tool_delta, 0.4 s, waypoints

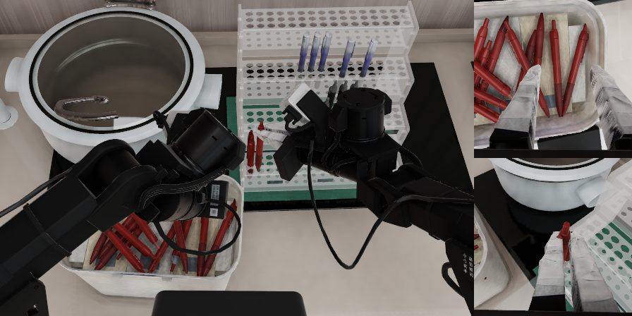R 50 657 445, -73 39 56, 61 0 79, 9. L -43 638 319, 18 89 42, 98 -13 -14, 45. Camera 854, 1 86 52, 100 -2 0

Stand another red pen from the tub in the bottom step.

R502500499500501500491 L493501500507503494501
